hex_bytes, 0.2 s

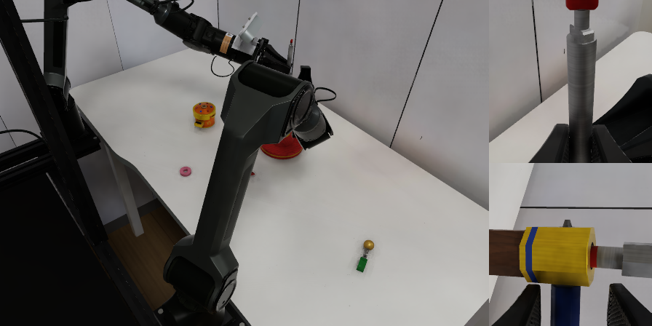R 125 526 793, -3 26 97, 7 -96 26, 32. L 98 467 810, 94 26 -24, -25 -1 -97, 10. Camera 702, 0 69 72, 100 0 0

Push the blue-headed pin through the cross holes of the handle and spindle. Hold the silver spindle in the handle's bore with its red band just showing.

8137FD7FE8088067F9ABC800800800800800800B61
